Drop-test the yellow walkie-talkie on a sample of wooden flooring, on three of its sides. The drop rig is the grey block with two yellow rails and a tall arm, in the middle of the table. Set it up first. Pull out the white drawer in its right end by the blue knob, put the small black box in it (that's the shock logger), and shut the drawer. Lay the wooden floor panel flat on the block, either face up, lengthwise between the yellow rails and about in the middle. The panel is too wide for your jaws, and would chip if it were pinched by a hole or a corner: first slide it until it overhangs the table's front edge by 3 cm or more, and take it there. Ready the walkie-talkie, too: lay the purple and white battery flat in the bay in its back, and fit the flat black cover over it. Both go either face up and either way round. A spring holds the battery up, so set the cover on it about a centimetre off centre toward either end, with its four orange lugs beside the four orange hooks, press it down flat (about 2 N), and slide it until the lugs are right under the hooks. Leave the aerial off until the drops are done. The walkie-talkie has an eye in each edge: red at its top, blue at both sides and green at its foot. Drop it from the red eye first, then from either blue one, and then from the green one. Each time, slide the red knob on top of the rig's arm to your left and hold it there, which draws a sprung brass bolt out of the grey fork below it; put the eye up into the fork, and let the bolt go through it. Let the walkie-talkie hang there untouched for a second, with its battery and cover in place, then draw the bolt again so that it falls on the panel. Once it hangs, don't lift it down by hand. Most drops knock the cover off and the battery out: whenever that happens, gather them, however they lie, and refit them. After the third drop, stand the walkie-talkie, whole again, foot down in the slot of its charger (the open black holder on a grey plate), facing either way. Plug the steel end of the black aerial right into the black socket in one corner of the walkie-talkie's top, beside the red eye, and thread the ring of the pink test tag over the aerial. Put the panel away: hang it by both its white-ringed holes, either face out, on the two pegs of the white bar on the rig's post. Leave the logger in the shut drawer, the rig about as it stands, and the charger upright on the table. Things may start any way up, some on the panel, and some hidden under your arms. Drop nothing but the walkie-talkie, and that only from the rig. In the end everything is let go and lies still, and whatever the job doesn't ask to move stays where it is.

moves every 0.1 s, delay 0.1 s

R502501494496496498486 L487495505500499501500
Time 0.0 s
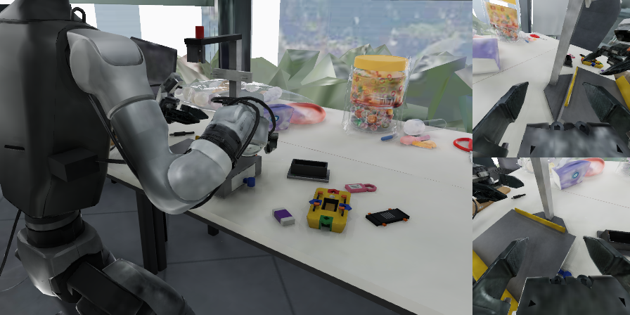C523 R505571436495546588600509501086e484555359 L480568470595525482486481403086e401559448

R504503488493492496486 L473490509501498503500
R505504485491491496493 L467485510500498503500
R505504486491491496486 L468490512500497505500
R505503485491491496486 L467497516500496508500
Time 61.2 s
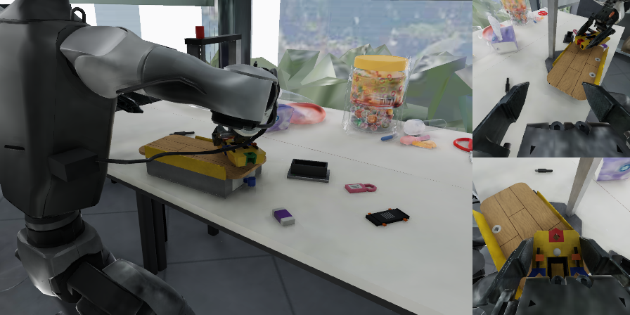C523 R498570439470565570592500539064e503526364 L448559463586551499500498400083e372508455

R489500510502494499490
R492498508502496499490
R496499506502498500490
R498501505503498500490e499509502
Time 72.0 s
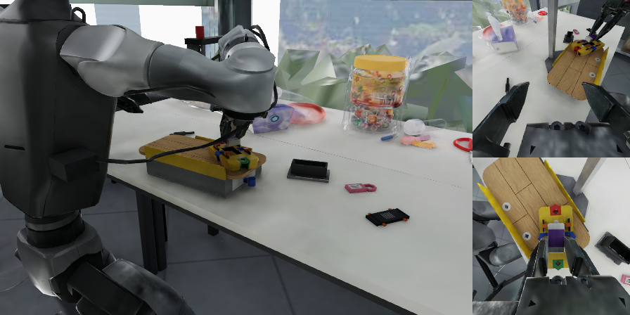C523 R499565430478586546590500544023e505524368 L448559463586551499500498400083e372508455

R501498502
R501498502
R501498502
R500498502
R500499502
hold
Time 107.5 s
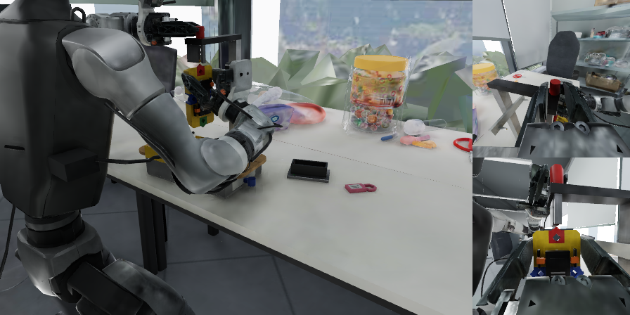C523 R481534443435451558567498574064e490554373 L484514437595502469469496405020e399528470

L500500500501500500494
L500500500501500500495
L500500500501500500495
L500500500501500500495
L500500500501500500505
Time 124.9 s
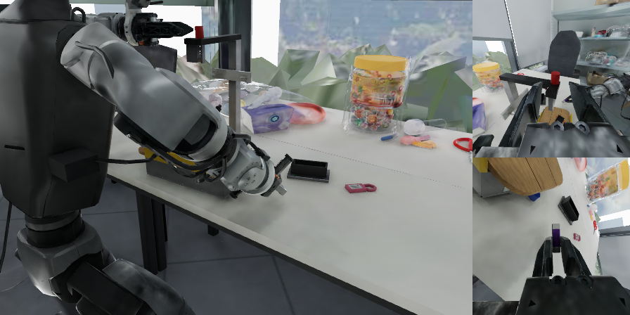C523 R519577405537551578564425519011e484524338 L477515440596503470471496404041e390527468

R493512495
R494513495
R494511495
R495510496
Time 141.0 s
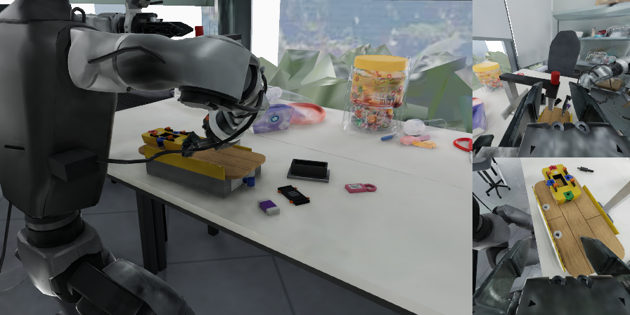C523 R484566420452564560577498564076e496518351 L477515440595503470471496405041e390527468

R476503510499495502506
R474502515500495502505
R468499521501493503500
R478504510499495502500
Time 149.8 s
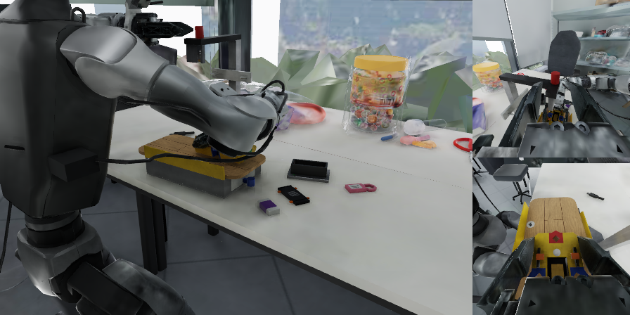C523 R485569439428551547555499584064e502538373 L477515440595503470471496405041e390527468

R509498496
R506500498
R504503499
R503505500
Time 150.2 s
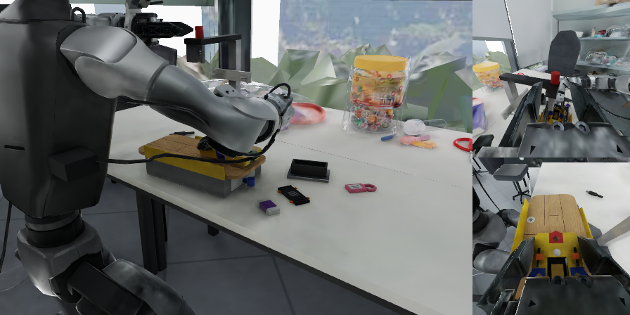C523 R487570438428551548555498584064e502539373 L477515440595503470471496405041e390527468

R502506500
R502504500
R502502499
hold
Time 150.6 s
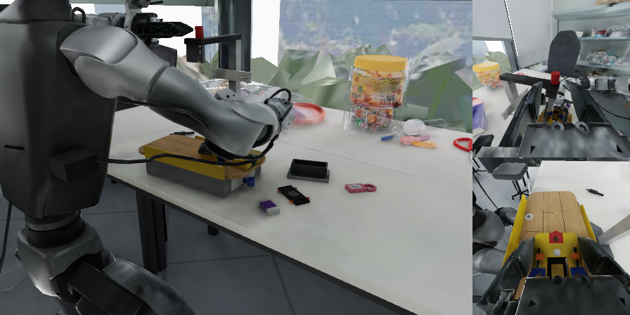C523 R488572438428551548555498584064e501540373 L477515440595503470471496405041e390527468

R502500499500500500514
R502500499500500500514
R502500499500501500512
hold
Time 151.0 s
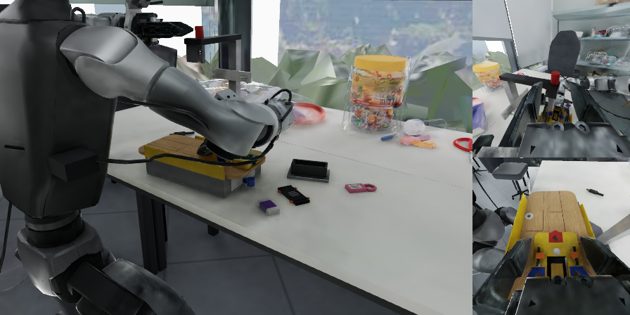C523 R488572438428551548554497584076e501540373 L477515440595503470471496405041e390527468

hold
hold
hold
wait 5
R506484496
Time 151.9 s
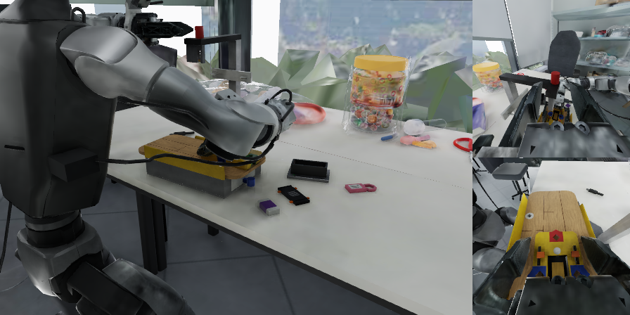C523 R488572438428550548555498584077e501539372 L477515440595503470471496405041e390527468

R513469491
R519468483497504497496
R520476478494509496500
R521489473491513494492
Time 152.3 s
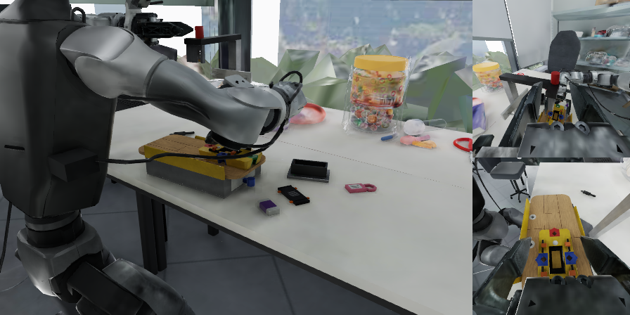C523 R494564433432554550558498581075e502533368 L477515440595503470471496405041e390527468

R521497473491515493494
R523503472491515492492
R524507473491515492495
R525510473491515492493
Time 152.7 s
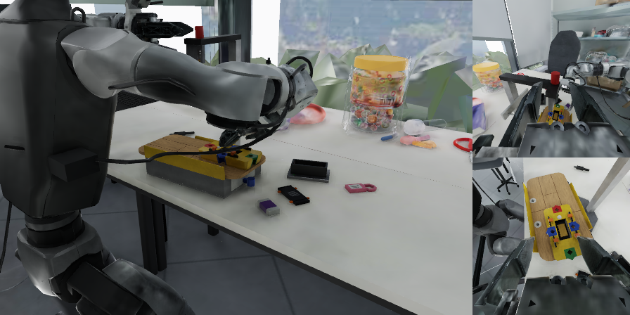C523 R502564421447567552572503570065e501524359 L477515440595503470471496405041e390527468

R525512473491515491495
R517508483495510494500
R516510485496509494500
R518513484495510494500
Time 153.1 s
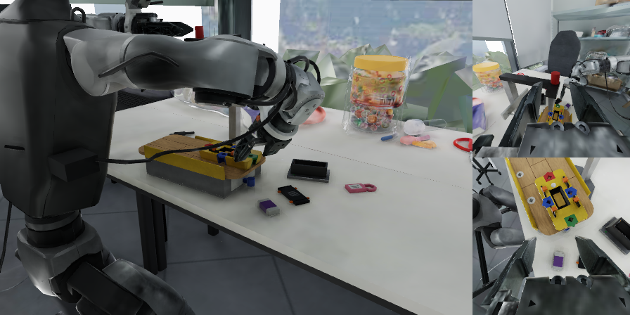C523 R509568412461576552582503557060e498517354 L477515440595503470471496405041e390527468

R519514481494510494500
R516513485496509494500
R515513486496507495500
R512512488496506496500
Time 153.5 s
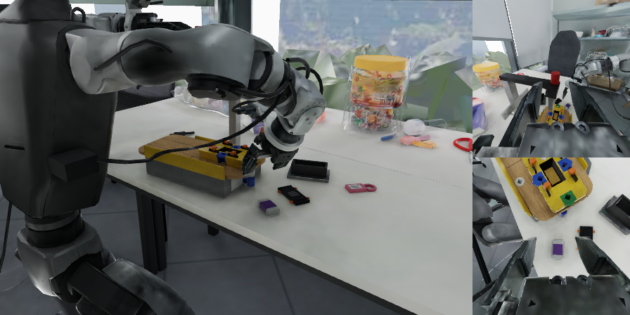C523 R513572407470581550587502549060e497514353 L477515440595503470471496405041e390527468

R511511490497505497500
R509511489496505497500
R509509490496504497500
R508509490496504498500
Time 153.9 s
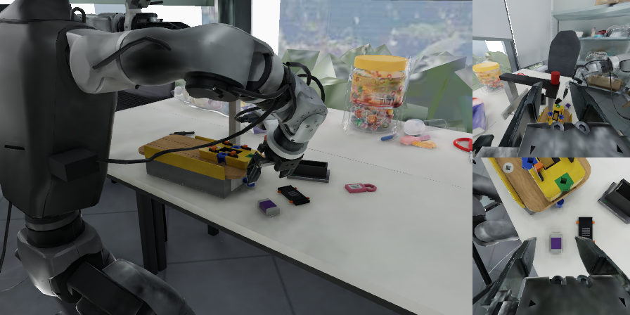C523 R515575405475583550590500544060e497514352 L477515440595503470471496405041e390527468

R508509490496503498500
R509509490497504498500
R507508491497503498500
R505505493498502498500
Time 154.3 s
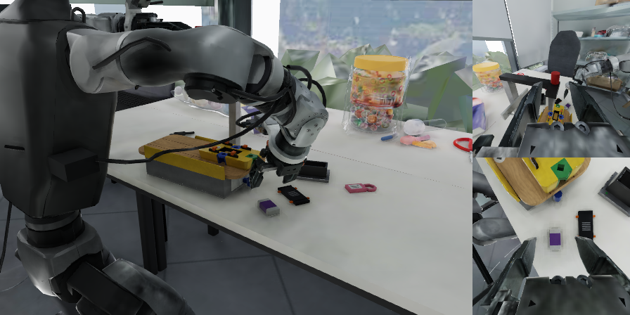C523 R517577403478585549591500542060e497515352 L477515440595503470471496405041e390527468

R504504494
R503503495
R504502496
R504502495
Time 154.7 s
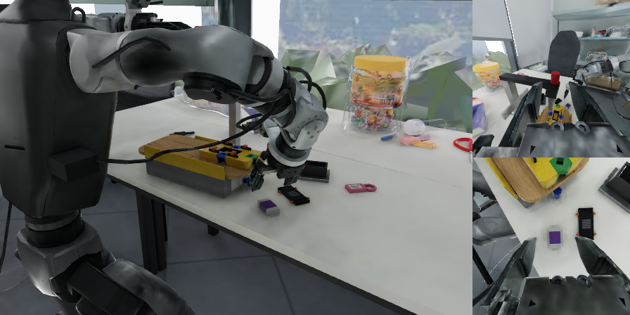C523 R517578402479585549591500541060e497515352 L477515440595503470471496405041e390527468

R503502496
R501501498
hold
hold
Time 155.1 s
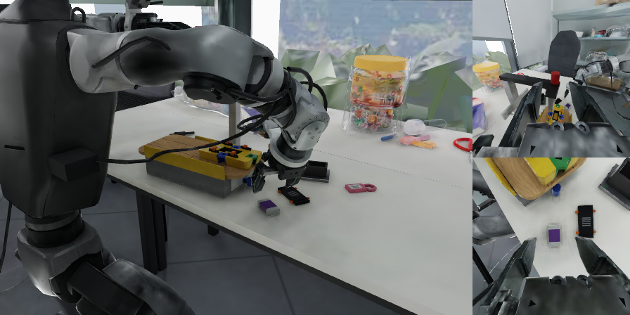C523 R518578402479585548591499540060e497515352 L477515440595503470471496405041e390527468

R500508500499500500477
R500514501499500500477
R499517501499500500487
R499515499
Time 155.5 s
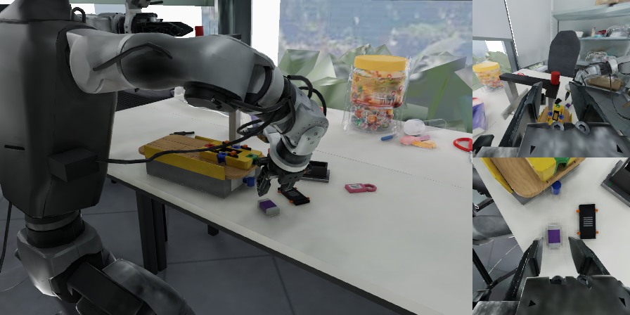C523 R518581402479585548591499541038e497518352 L477515440595503470471496405041e390527468

R499511500
R500509501
R499508502
R499508502
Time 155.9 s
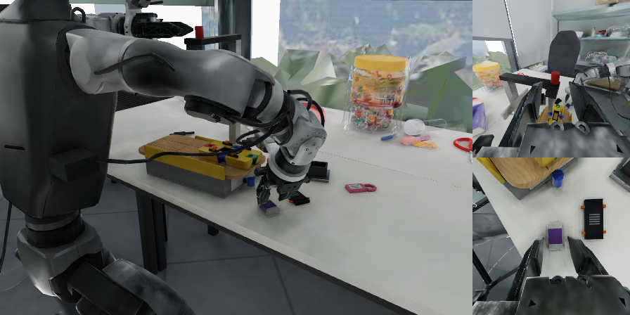C523 R518585402480586547591499541036e497521352 L477515440595503470471496405041e390527468

R499508503
R499507502
R499504502
R499502501
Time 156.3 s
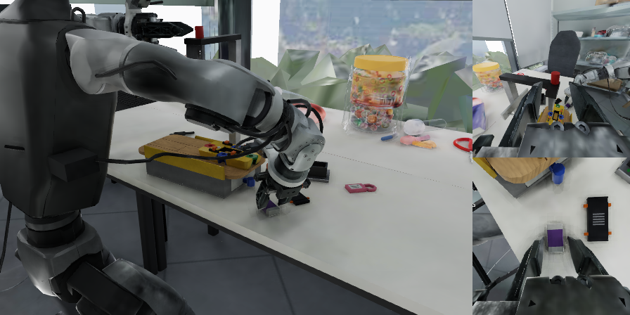C523 R517587402480586547591499541036e498523353 L477515440595503470471496405041e390527468

R499501501
hold
R499500502501500501464
R498500502501500501464
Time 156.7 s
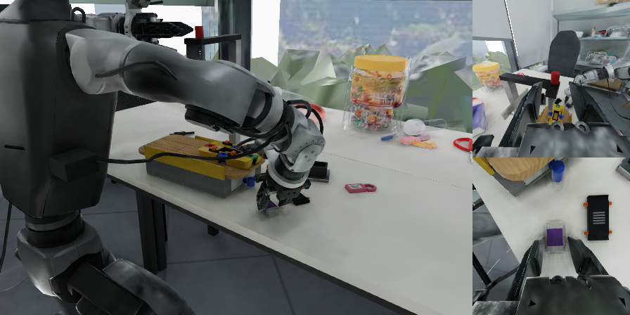C523 R518588402480586547591499541030e498524353 L477515440595503470471496405041e390527468

R498500501500499500477
R499500501500499500477
R500500500500500500477
hold
hold
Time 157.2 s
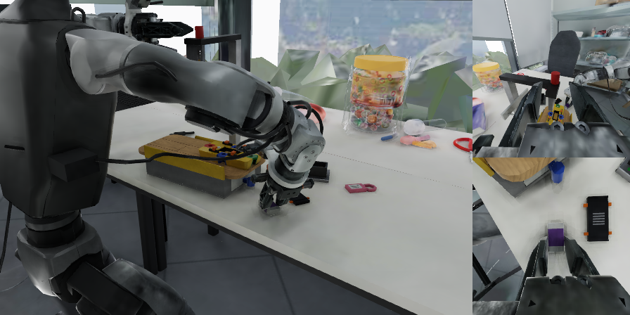C523 R518588402480586547591499541023e498522353 L477515440595503470471496405041e390527468

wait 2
R499483501
R498466502
R493449510501496501490
R489442517502492501490
R486442520502490502490
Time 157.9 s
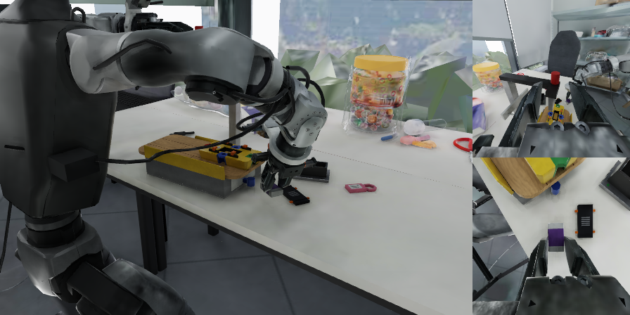C523 R518576403481587545590498543023e497514353 L477515440595503470471496405041e390527468

R485443521502490502490
R481446527502487502490
R478448531501483501490
R479465532499481499490
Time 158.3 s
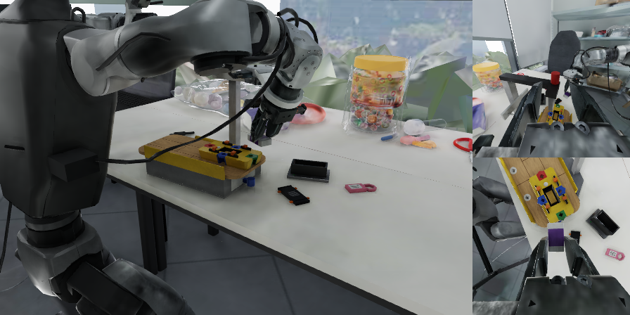C523 R511555413471585545582499557023e497509355 L477515440595503470471496405041e390527468

R481482526496483498490
R486499514494489499490
R488513513496490499490
R488522515498489499490e506506516
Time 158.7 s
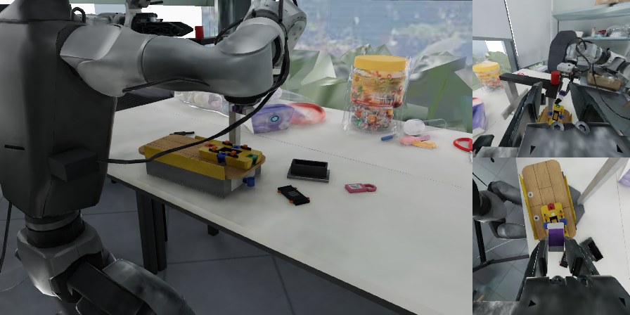C523 R504549423463585537569499573023e504518365 L477515440595503470471496405041e390527468

R488522517500489499490e505504516
R492521513500492499490
R493521509500494501490
R496517508501495499490
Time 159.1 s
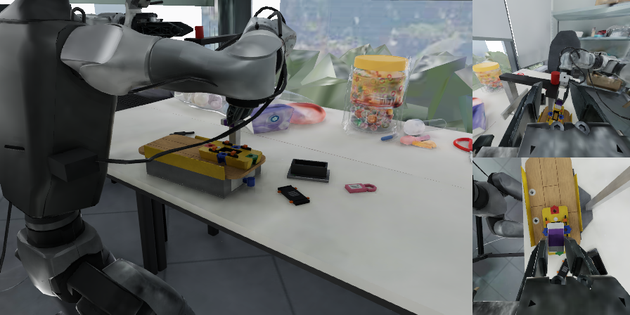C523 R500557428459586531560500580023e505521369 L477515440595503470471496405041e390527468

R497513507501496498490
R498510507501497499490
R498508506e501498504
R499507505501498499490e501496504
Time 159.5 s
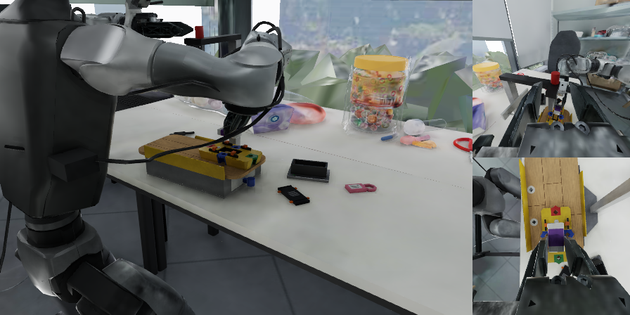C523 R499561430459586530557499582023e505523371 L477515440595503470471496405041e390527468

R497506504501497500490
R497506504501497500490
R497504506501497500490
R499502504
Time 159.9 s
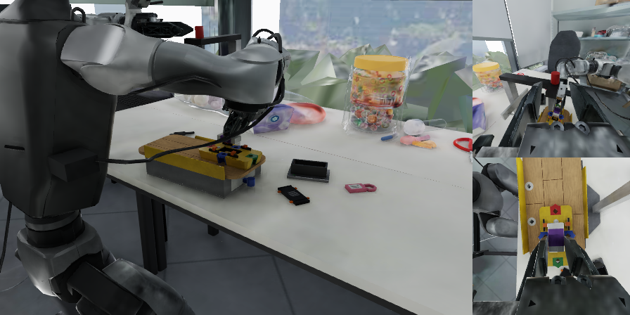C523 R498564430458586529555500583023e506523372 L477515440595503470471496405041e390527468

R500500503
R500498503
R500498503
R500497503
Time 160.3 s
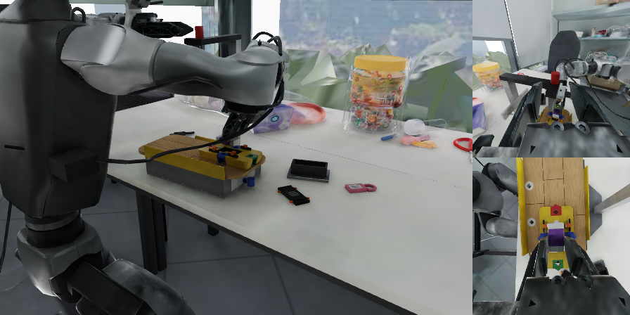C523 R498565431457586528555500584023e506523373 L477515440595503470471496405041e390527468

R500497503
R499498502
hold
hold
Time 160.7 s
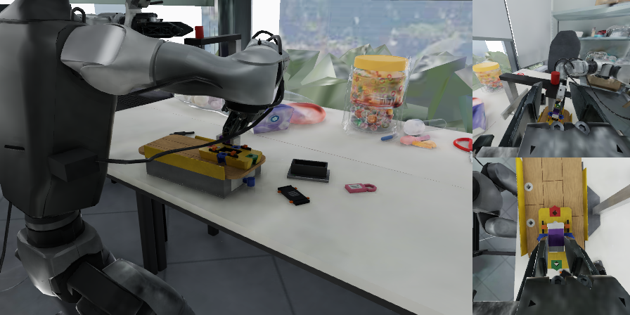C523 R498564431458586528554499584023e506523373 L477515440595503470471496405041e390527468

hold
R501504500502500500490
R502508499503501499490
R502507499
R503505500
R502506500502500500490
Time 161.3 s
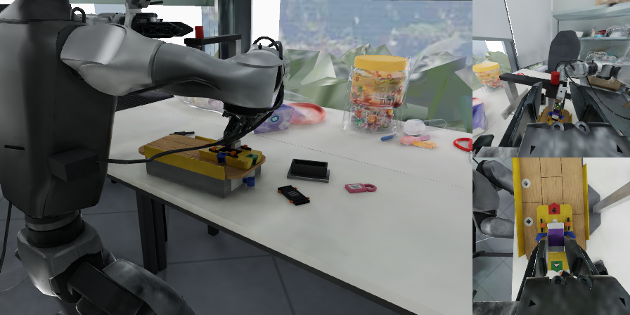C523 R498567431459586531555497583023e505524372 L477515440595503470471496405041e390527468

R502508499
R501506499
R501502500
R500504500
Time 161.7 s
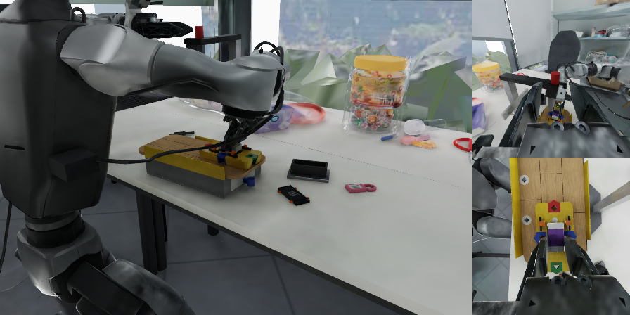C523 R499568431458585532555496583023e505525371 L477515440595503470471496405041e390527468

R500507500
R500508499
R500506498
R500503499
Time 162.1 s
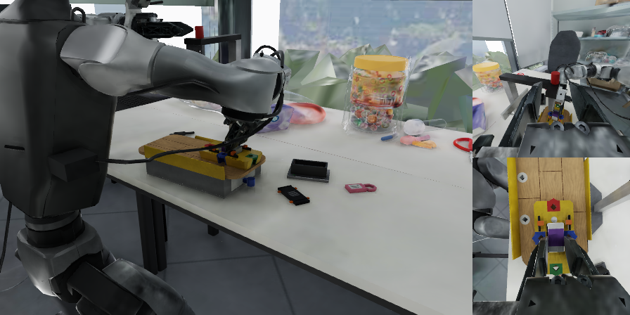C523 R499570431458585532555495584023e505526371 L477515440595503470471496405041e390527468

R500503499500501500514
R500503498500501500508
R500503498500501500505
R499504496
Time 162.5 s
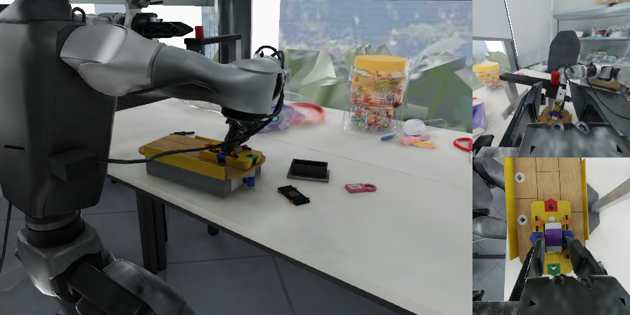C523 R499570432459585534555493583031e505526371 L477515440595503470471496405041e390527468

R499503496
R499503497
R499503497
R499503497
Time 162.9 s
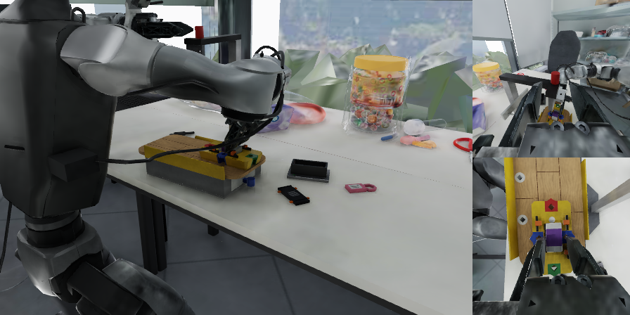C523 R499570432459585535555493583030e505526371 L477515440595503470471496405041e390527468

R499503497
R499503497
R499503497
R499503498
R500503497
R500503498
R499503498
R499503497
R499503497
R499503498
R499503497
R499500497
R498498498500500500500
R498498498
R499498499
R499499500501500500470
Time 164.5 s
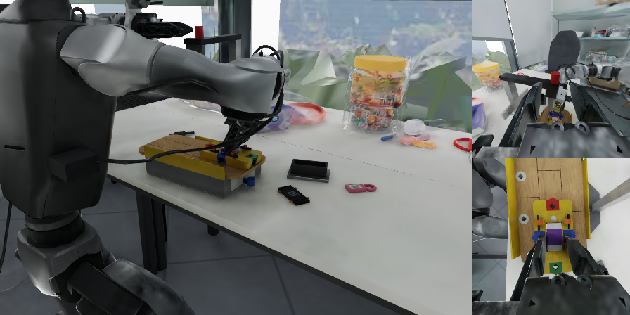C523 R499570431460585534556493583030e505525370 L477515440595503470471496405041e390527468

R499499500501500500470
R500498501501500500478
R500498501501500500478
R500499501501500500478
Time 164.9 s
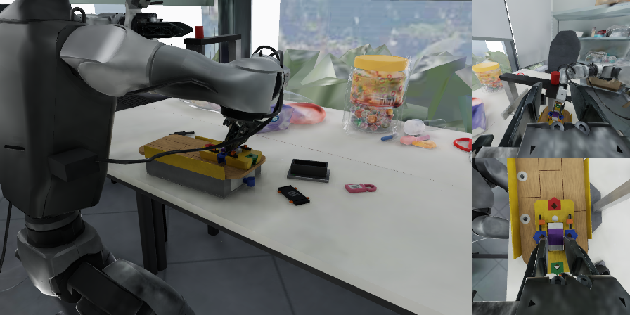C523 R499570431460585534556493583023e505525370 L477515440595503470471496405041e390527468

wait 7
R500499501500500500514
R500499501500500500510
R500499500500500500507
hold
hold
